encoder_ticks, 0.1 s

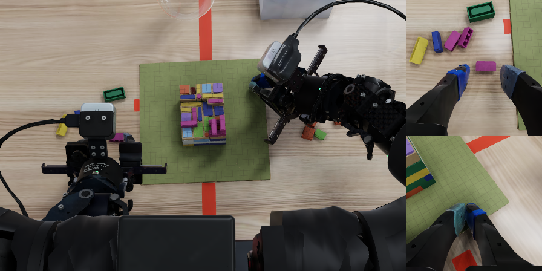R joints 29 27 -68 41 25 27 16, 317 -77 13, 41 67 -62, 85 -53 0, 0. L joints 11 -31 42 89 -37 34 8, 234 136 25, 70 -2 -72, -3 -100 -1, 33. Camera -15 -2 849, 29 1 -96, -3 -100 -1
2382,2360,1277,2512,2329,2355,2235,0,2172,1699,2527,3065,1626,2437,2143,33

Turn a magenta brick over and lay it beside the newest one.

2382,2361,1278,2515,2329,2353,2238,0,2099,1673,2508,3156,1640,2464,2435,34
